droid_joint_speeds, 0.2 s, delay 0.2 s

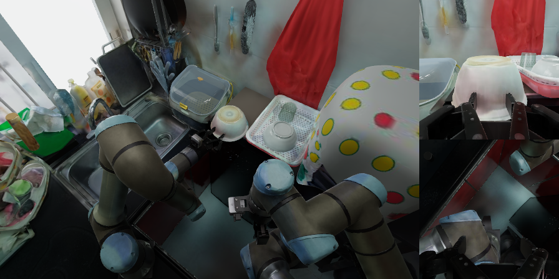R joints 112 -146 116 -60 -90 115, 31 -148 497, 0 0 -100, 100 -3 0, 87. L joints 31 -63 138 -246 -76 178, 462 -75 382, 70 -70 -17, -71 -71 0, 50. Camera -156 -14 1229, 57 -2 -82, -7 -100 -3

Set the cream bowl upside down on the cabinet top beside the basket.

[0.00, 0.00, 0.00, 0.00, 0.00, 0.00, 0.00, 0.06, 0.12, -0.34, 0.22, -0.06, 0.01, 0.43]
